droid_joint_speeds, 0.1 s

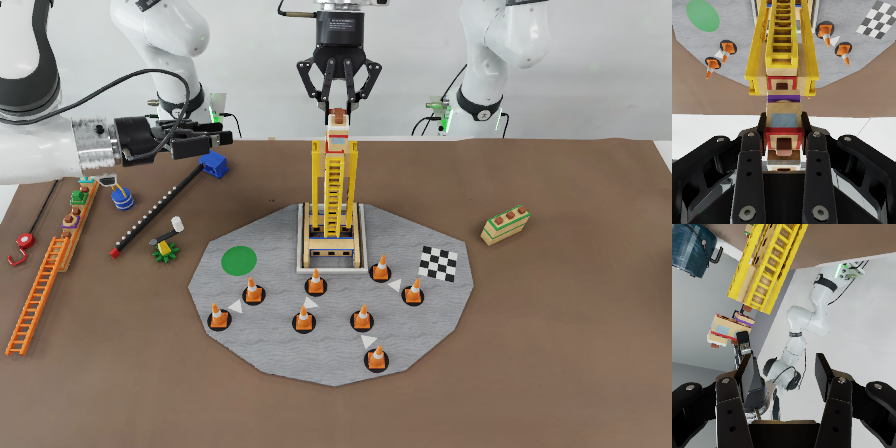R joints -31 6 25 -114 62 74 30, 454 -201 326, -38 90 -21, -81 -43 -40, 58. L joints -65 -9 10 -111 29 120 116, 442 -8 351, 50 -1 -86, 1 100 -1, 32. Camera 1055 -45 890, -59 4 -81, 3 100 3

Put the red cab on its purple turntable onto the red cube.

[0.00, 0.00, 0.00, 0.00, 0.00, 0.00, 0.00, 0.33, 0.00, -0.01, 0.00, -0.01, 0.00, 0.01, 0.01, 0.99]
